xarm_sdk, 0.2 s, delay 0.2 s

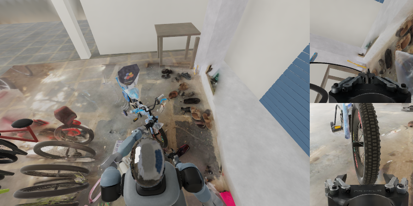R 399 -179 272, 82 27 -51, 30 -95 -2, 82. L 661 -90 518, 67 -73 -16, -31 -8 -95, 7. Camera -130 -27 1670, 67 -4 -74, -9 -100 -3
right.set_servo_cartesian([399.0, -179.2, 271.7, -177.3, -59.6, 15.3])
right.set_gripper_position(674)
left.set_servo_cartesian([660.8, -90.0, 518.3, -99.4, -16.1, -134.8])
left.set_gripper_position(59)

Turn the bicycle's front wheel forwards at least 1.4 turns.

right.set_gripper_position(672)
left.set_servo_cartesian([656.9, -85.7, 494.3, -102.2, -16.2, -133.5])
left.set_gripper_position(427)
